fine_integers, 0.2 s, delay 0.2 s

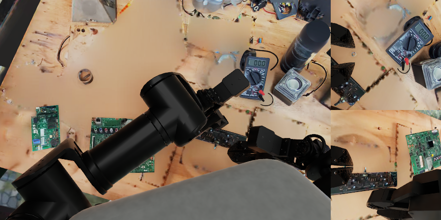R 285 -166 43, 18 53 -83, 95 -32 0, 0. L 396 -140 41, 21 -39 -90, -87 -50 2, 29. Camera 149 16 964, 27 -1 -96, -3 -100 0
28520,-16580,4282,-22101,-15868,-6768,0,39609,-14013,4115,24631,-14163,5645,2872

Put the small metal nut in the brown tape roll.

28521,-16560,4299,-22106,-15865,-6770,0,39742,-13983,3931,24681,-14345,5681,2780
